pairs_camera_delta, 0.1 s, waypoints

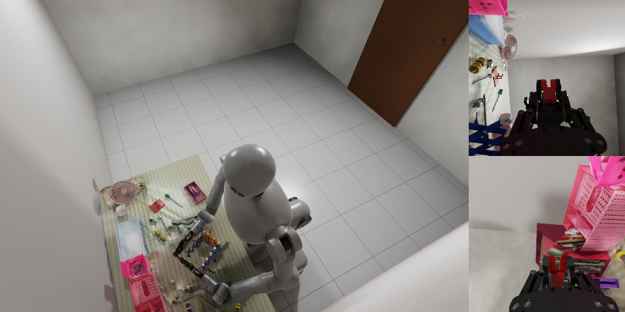R -309 521 1367, -57 65 -51, -8 57 82, 24. L -271 554 1348, -81 -52 28, 8 -56 -82, 33. Camera 1615, 0 -61 -79

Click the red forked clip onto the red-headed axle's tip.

R: position x=+0 y=+0 z=+0 rotation rx=-0.3 ry=-0.1 rz=-0.2 grip=-24 | L: position x=-7 y=-3 z=+2 rotation rx=-0.2 ry=+0.0 rz=+0.0 grip=+1
